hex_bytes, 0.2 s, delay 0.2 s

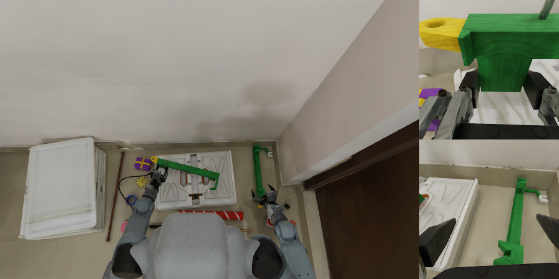R 303 1326 248, -23 55 80, 96 1 27, 101. L -261 1416 397, 22 40 89, 97 1 -24, 46. Camera 1568, 1 93 37, 100 -2 0

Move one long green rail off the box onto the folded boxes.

80080080080080080000082B75B7868507EC7F1FE0
